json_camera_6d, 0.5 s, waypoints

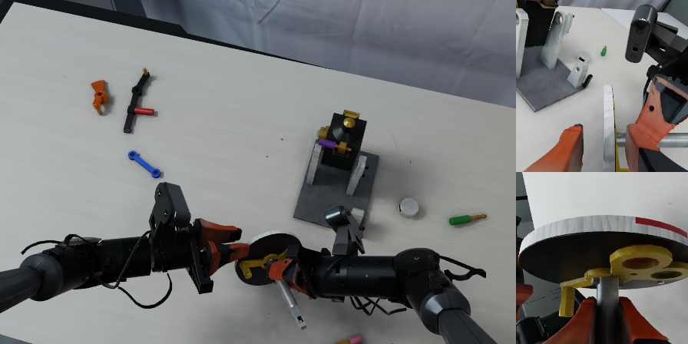R 33 160 783, -82 9 56, 51 56 65, 15. L -34 109 767, 92 -6 38, 34 57 -75, 29. Camera 895, 0 -42 -91
{"right": {"position": [0.033, 0.160, 0.783], "rotation": [0.259, -0.821, 0.508, 0.506, 0.563, 0.653], "gripper": 0.015}, "left": {"position": [-0.034, 0.109, 0.767], "rotation": [0.172, -0.820, -0.547, 0.340, 0.570, -0.748], "gripper": 0.029}}

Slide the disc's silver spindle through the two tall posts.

{"right": {"position": [0.033, 0.160, 0.783], "rotation": [0.259, -0.821, 0.508, 0.506, 0.564, 0.653], "gripper": 0.000}, "left": {"position": [0.010, 0.105, 0.781], "rotation": [0.160, -0.823, -0.546, 0.343, 0.565, -0.750], "gripper": 0.022}}
